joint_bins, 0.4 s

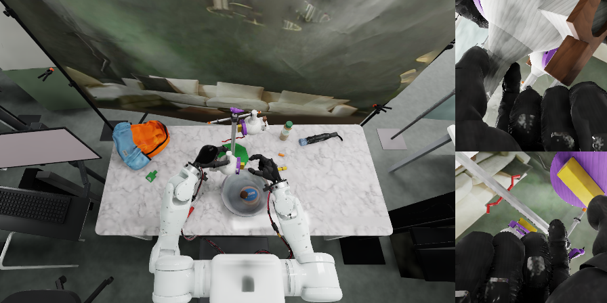R joints -99 -75 79 -117 -23 2 4, 445 -57 338, 10 100 0, -100 10 -1, 33, tips -28 -144 183, -22 -179 178, -14 -128 91, -2 -131 77, 6 -133 70. L joints 82 -69 -85 -120 25 2 -33, 452 44 402, -11 -96 -26, 99 -11 -1, 21, tips -31 148 194, -14 166 189, -29 126 96, -17 127 82, -2 122 75. Camera 47 55 1313, 43 -1 -90, -1 -100 0

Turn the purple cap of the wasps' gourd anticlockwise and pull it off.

129 120 118 126 123 140 127 84 128 128 128 128 128 128 128 128 128 128 128 128 128 128 128 128 128 128 128 128 128 128 0 128 128 128 128 128 128 128 128 128 128 128 128 128 128 128
